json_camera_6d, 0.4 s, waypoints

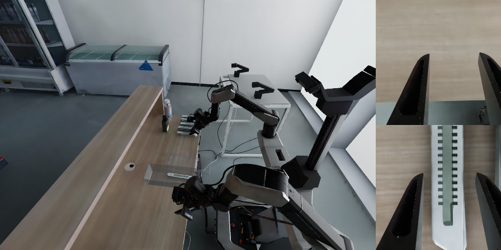R 21 56 1263, -64 52 56, 18 -61 77, 34. L -44 356 721, -70 47 53, 17 -62 77, 33. Camera 864, 0 -78 -62
{"right": {"position": [0.021, 0.056, 1.263], "rotation": [-0.744, -0.598, -0.298, 0.177, -0.607, 0.774], "gripper": 0.034}, "left": {"position": [-0.044, 0.356, 0.721], "rotation": [-0.691, -0.630, -0.355, 0.167, -0.617, 0.769], "gripper": 0.033}}

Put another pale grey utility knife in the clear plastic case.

{"right": {"position": [0.022, 0.061, 1.264], "rotation": [-0.748, -0.598, -0.288, 0.183, -0.603, 0.776], "gripper": 0.000}, "left": {"position": [-0.044, 0.356, 0.721], "rotation": [-0.691, -0.630, -0.355, 0.167, -0.617, 0.769], "gripper": 0.034}}
